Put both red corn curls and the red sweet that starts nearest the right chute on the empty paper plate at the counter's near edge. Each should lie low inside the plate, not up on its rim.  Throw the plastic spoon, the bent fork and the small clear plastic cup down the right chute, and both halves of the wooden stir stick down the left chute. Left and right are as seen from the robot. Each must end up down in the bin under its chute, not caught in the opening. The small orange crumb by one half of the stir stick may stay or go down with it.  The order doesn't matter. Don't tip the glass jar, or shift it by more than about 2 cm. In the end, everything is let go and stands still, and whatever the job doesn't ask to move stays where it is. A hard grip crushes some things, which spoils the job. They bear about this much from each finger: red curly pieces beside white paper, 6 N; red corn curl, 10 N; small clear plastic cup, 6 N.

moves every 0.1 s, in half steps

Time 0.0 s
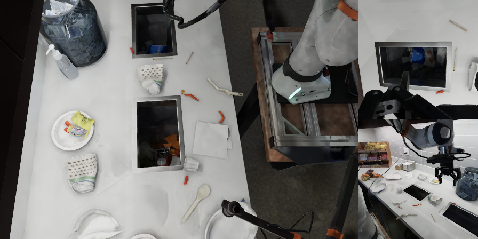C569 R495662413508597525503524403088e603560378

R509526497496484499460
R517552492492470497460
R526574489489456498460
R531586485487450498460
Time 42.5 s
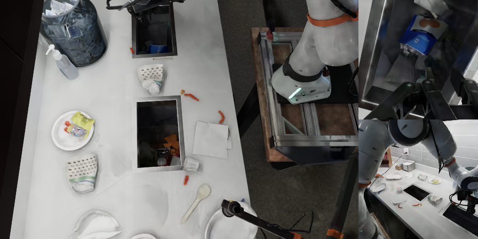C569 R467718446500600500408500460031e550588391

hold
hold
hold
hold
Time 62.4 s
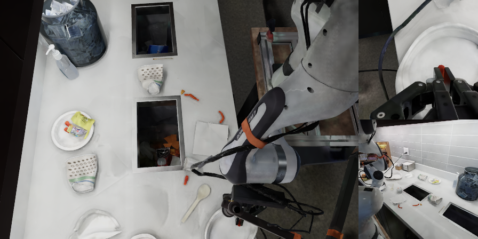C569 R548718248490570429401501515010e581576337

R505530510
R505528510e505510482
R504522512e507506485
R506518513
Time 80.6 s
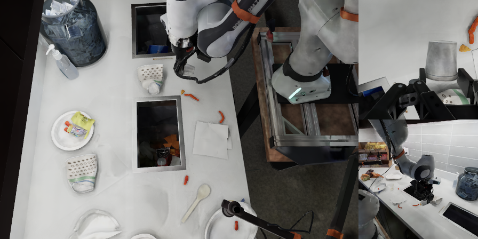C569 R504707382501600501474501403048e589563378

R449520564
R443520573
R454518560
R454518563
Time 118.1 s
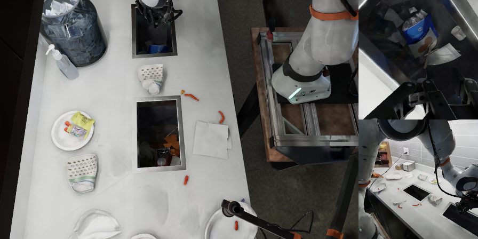C569 R474716439500600500580500440031e558581395

hold
hold
hold
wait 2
R509500475502516501508
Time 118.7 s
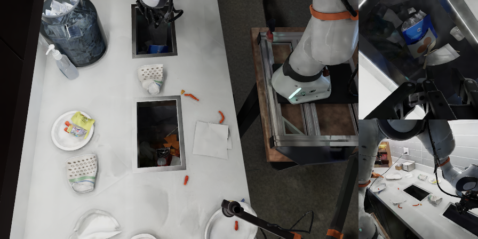C569 R475716439501600500579499439031e559580395

R522498448502532501508
R521498449502530501507
R527494436501536503500
R532492432502542504500
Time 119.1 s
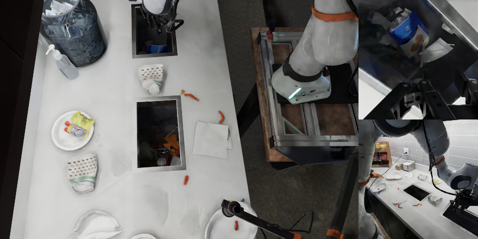C569 R479716431502600500568498427039e561578391

R525494450501534506500
R529494440501538506500
R533494435501544506500
R525494450501536506500
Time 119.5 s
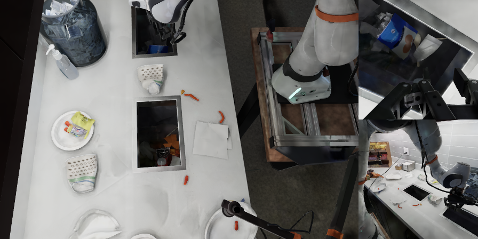C569 R483716421502600500553499415039e565574387

R528492439501538506500
R529492433501544506500
R523492450501536506500
R525492443501538506500
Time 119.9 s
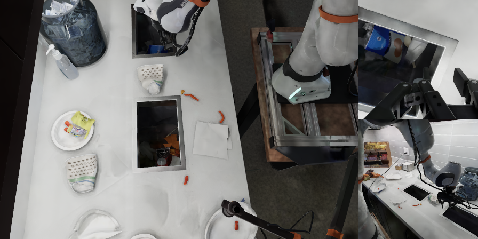C569 R488715412502600500536499407039e569571383

R529492438501544506500
R522494452501534506500
R525492443501538506500
R529490438501544506500
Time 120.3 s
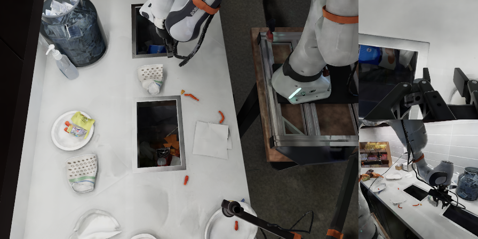C569 R493715403502600500517499401039e573569380

R521492454501534506500
R523490446502538504500
R526490441502542504500
R519492455502534504500
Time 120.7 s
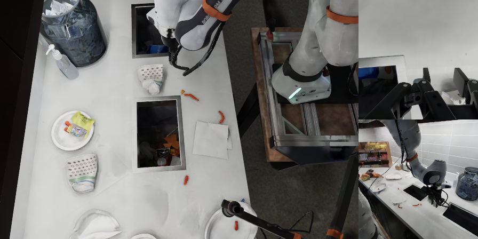C569 R497714394503600499497500400039e577567378

R522492445501538506500
R526490438503542507500
R518492454503534507500
R523490443501538506500
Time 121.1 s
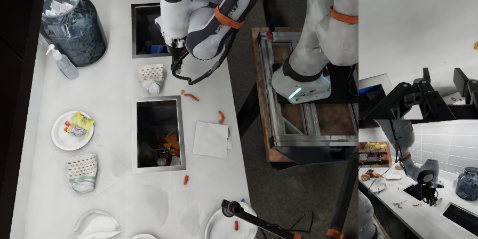C569 R502714385502600500479500402039e581565376

R524490437501542506500
R517490452501534506500
R516490446501534506500
R515490448501534506500
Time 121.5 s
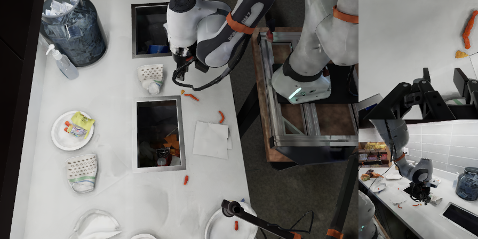C569 R506713377502600500461501408039e585564375

R515492448501534506500
R508492462501524506500
R506492466499520504500
R503492473499518504500
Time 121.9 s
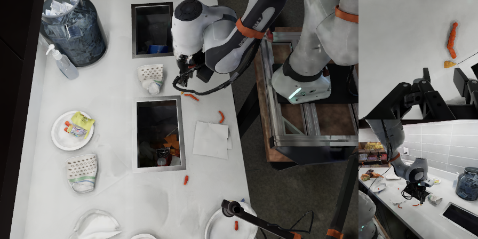C569 R509713370502600500449501414039e588563375

R500494474499518504500
R500494474499516504500
R499494476499514504500
R498494477501512506500
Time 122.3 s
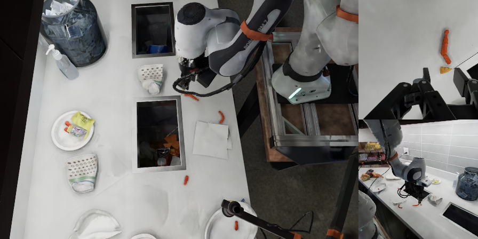C569 R511713367502600500442501418039e589563374

R497496479501512506500
R497496479501512506500
R495496482499508504500
R490496489499506504500
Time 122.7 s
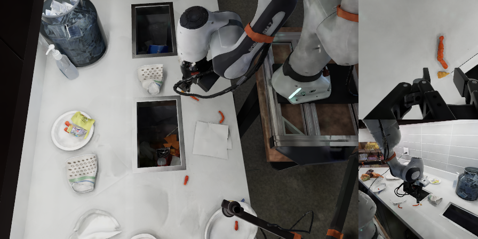C569 R512713365502600501438502421039e590562374

R490496493
R489496495
R489496495
R488496497
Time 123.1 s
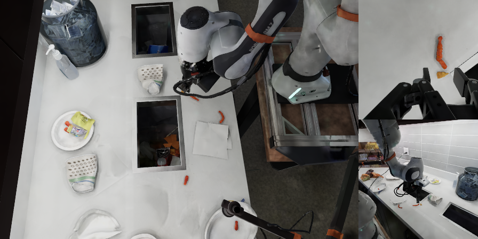C569 R512712364502600500437501422039e590562374

R489496498
R493498500
R494498501
R496500502
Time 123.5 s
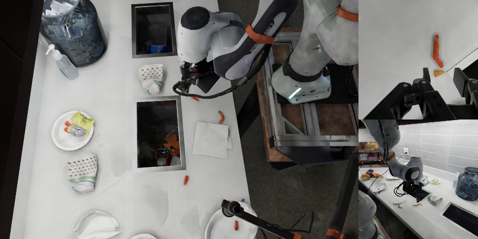C569 R511712364500600500437500422039e590562374

R498500503
R498500503
hold
hold
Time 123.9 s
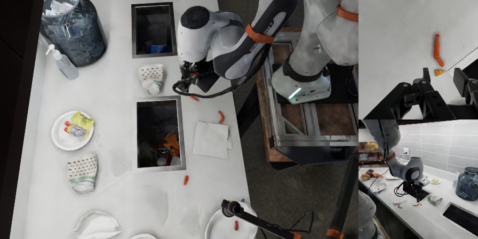C569 R511712364500600500437500422039e590562374

hold
hold
R512514489500498500493
R524528478500496500493
R524528478500496500494
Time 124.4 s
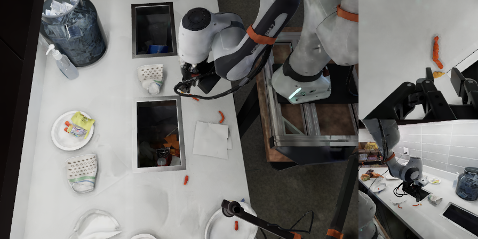C569 R512713363500600500438500421031e590562374

R525540480
R519546486
R515552488
R512546489
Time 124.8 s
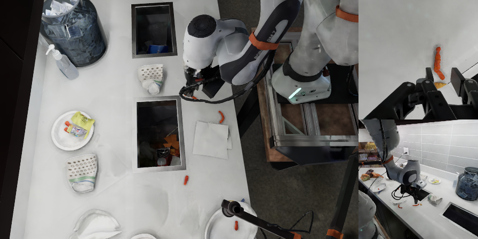C569 R515717361499600500439500421031e588563373

R507544490
R504538491
R503536492
R501532491
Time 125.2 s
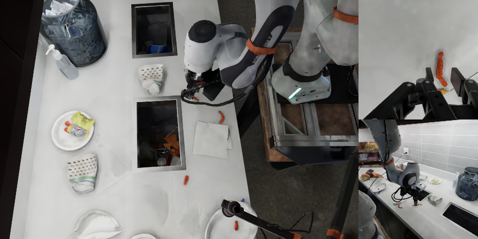C569 R515721361499600501439500420031e584564372

R500532493
R500532493
R500530493
R498528492
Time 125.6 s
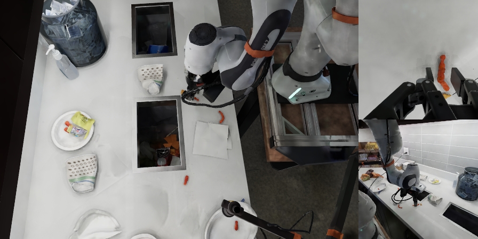C569 R516723361499600501439500420031e581565371

R498522492
R497518493
R497514493
R495514492
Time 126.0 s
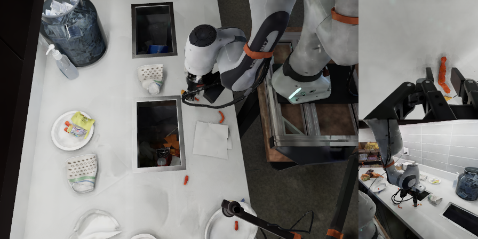C569 R516724361499600501439500421031e580566371

R495514492
R497512493
R498510496
R498506499
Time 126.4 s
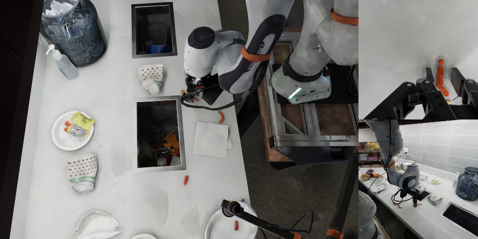C569 R516726360500600500438500422031e578566370

hold
hold
R499496504
R499496504
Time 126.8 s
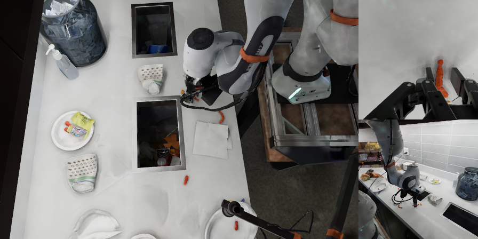C569 R515726360500600500438500421031e578567369

R501496503
hold
hold
hold
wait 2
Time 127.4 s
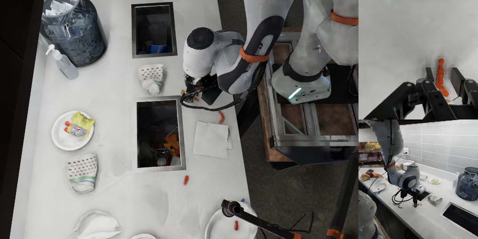C569 R515726360500600500439500421031e578567369

R502496501500498500478
R502496501500498500478
R502496501500498500480
R502496501500500500489
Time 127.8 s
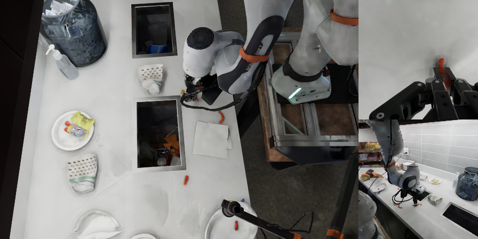C569 R515726360500600500439500421010e578567369

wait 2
R504500501
R504500501
R504500501
R504500501
R504500501
hold
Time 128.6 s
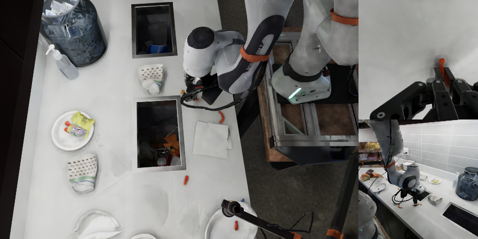C569 R515726360500600500439500421009e578566370

R503488499
R500476500
R500446500
R502422501
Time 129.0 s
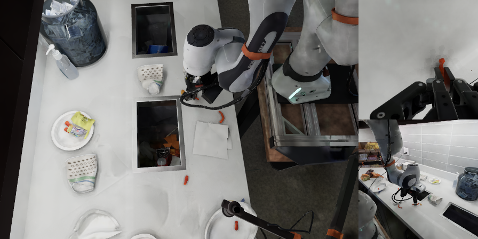C569 R515722360500600500439500421009e581565371

R502432501
R502450501
R506476502
R508494503
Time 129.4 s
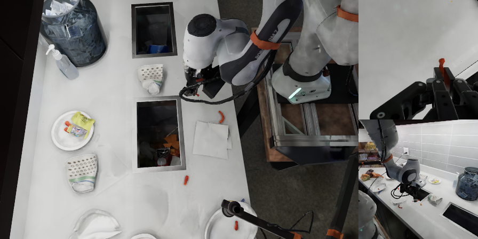C569 R515715359499600499439499421009e590562373

R505502503
R502504504
hold
hold
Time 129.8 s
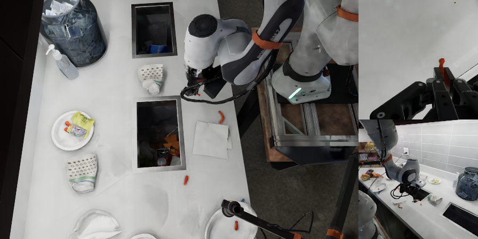C569 R516715360500600500439500421009e590562373

hold
hold
hold
hold
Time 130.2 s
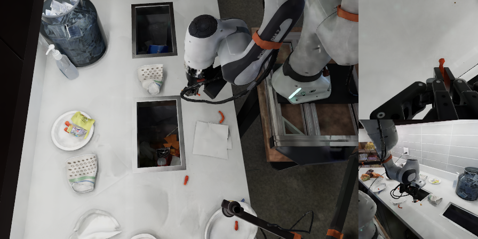C569 R516715360500600500439500421009e590562373

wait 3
R504500469492506497500
R512498441485514493500
R519496412479522491500
R516496424483516494500
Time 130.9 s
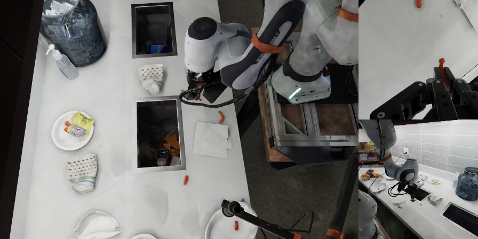C569 R518715353502600495433498426009e590562372

R516494420480516494500
R518494417478518493500
R522494407475520491500
R516494424480514494500
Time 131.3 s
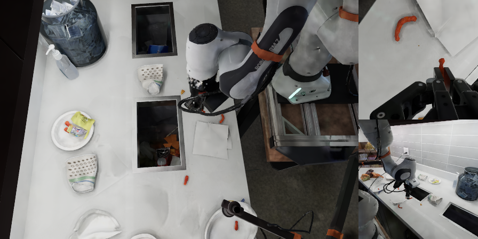C569 R521714341505599486426494433009e591562370

R516494424480514494500
R516494420477518495500
R521494409476520494500
R516496427482516495500
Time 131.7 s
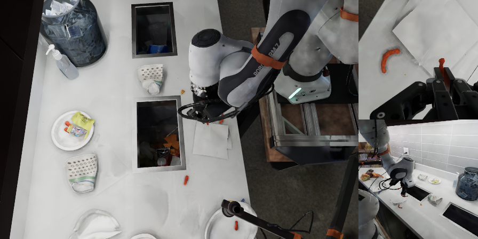C569 R524713330507597476420491441009e592562368

R516498424482516495500
R516498420478518493500
R518500409476522494500
R512502429482516495500
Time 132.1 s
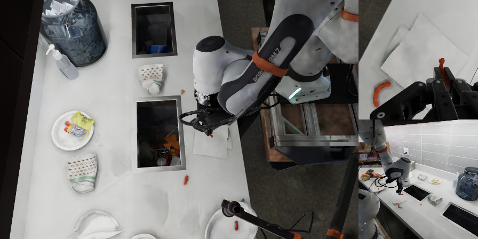C569 R527711318508594466414489450009e592562366

R514504428482516495500
R513502425480520494500
R514502412476522494500
R510504433482518495500
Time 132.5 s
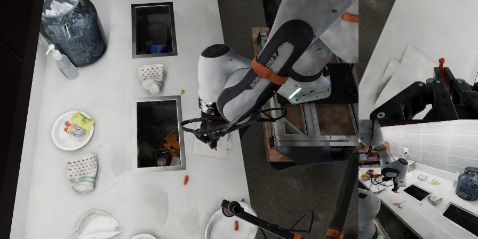C569 R530710306507590456409488460009e591563364

R511504428482518495500
R513504425482520495500
R516504413477522495500
R512506434483518496500
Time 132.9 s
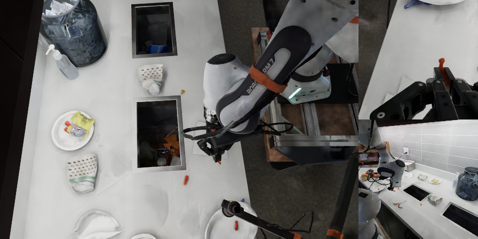C569 R533709294506585447405488470009e590564361

R510508433483518496500
R511508428482520495500
R514506416480524494500
R510508437486518496500
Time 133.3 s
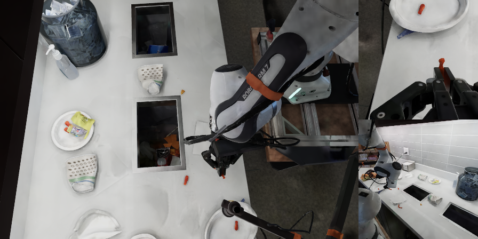C569 R536708283504579438403489480009e589565358

R512510434486518496500
R511510431484522495500
R515510419480526494500
R511512438486520496500
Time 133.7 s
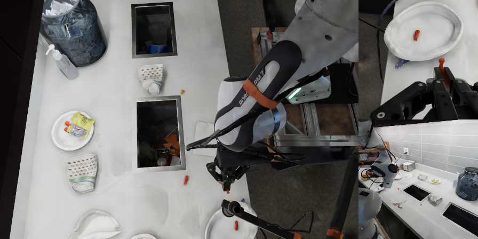C569 R538707271500572431401492491009e587566354

R510518437486520496500
R507522431484522495500
R507524419483524494500
R506526439489518495500
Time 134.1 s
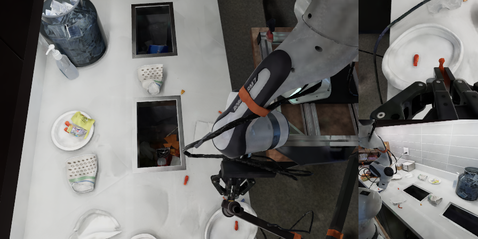C569 R540707259496565424400495501009e584569350

R501536443489518495500
R497540450491520496500
R494544451491520496500
R494546458492518497500
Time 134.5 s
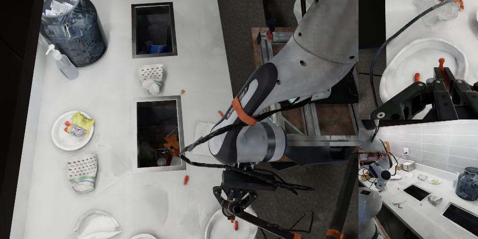C569 R540709250491559420400498509009e580572345

R494542465495514497500
R493538474497512498500
R494532487498510499500
R496532495502508501500
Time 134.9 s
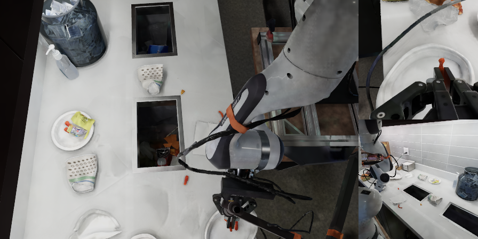C569 R540712245489556418401501513009e576575342

R498534503504506501500
R498536503504506501500
R498538503504506501500
R498538506503506502500
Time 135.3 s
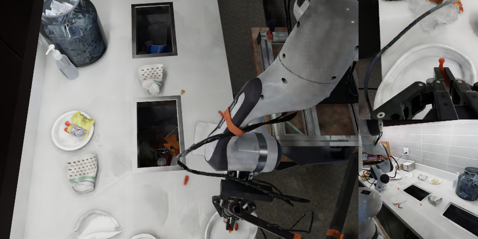C569 R539714244489556418401501514009e575577340

R498536506505504503500
R499532509506504502500
R499526509506504502500
R499520509504504501500
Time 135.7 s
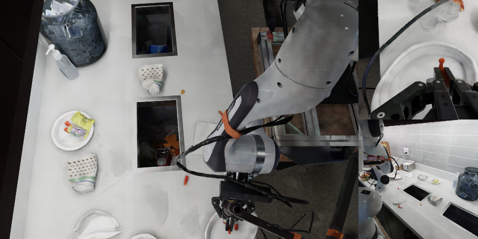C569 R539716243489556418401501514009e573578339

R500520512506504502500
R501518513506504502509
R501520513506504502509
R501518513506504502507
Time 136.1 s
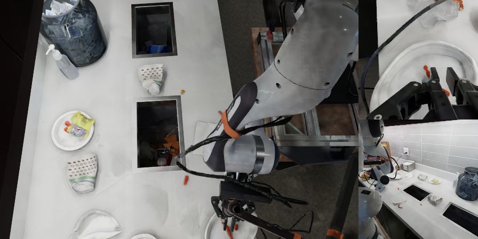C569 R539717244488556418401501515019e573579339

R502514511
R502508508
R501502506
hold
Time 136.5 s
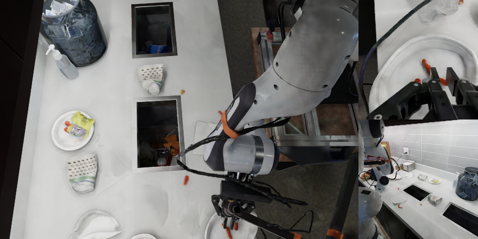C569 R539719245487558419401500516018e573579338

hold
R500496500
R498494499
R498494499
R500496500
R500496500
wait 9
R503482509
R505464518
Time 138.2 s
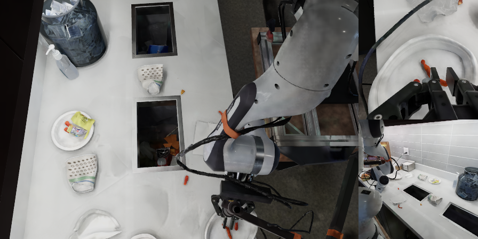C569 R539718245487558420401499516018e574578339

R508438550509490501500
R509416578519482503500
R510428599524478504519
R505444610524478504519
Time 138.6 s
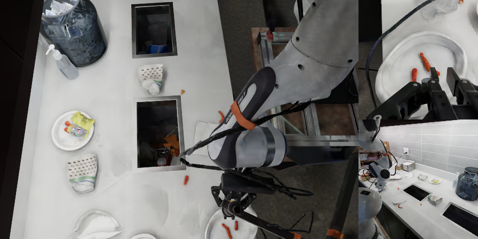C569 R539709254491565425400495508024e580572346

R508468613522478503517
R511490615522478503509
R512502613522478500500
R515506610522478500500
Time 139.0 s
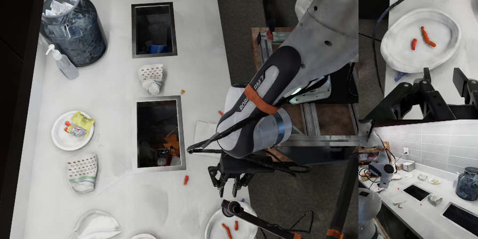C569 R539707269496573432400492497037e587566353

R513506609523478501500
R511504607523480501500
R511504607523480501500
R511502607523480501500
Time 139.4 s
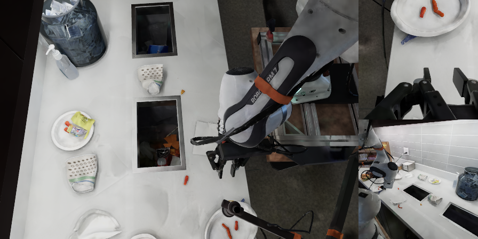C569 R539709284501581442402490485037e591564358

R512504610523478501500
R513504609523478501500
R513504609523478501500
R513504609523480501500
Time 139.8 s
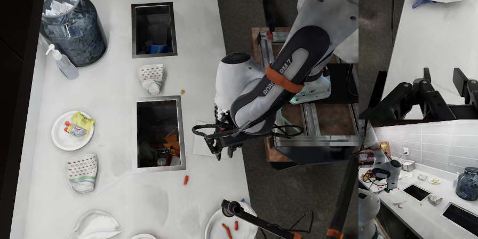C569 R538709300503588452404489474037e596562363

R516504608523480498500
R517504609523480498500
R517506609523478498500
R520506608524478496500
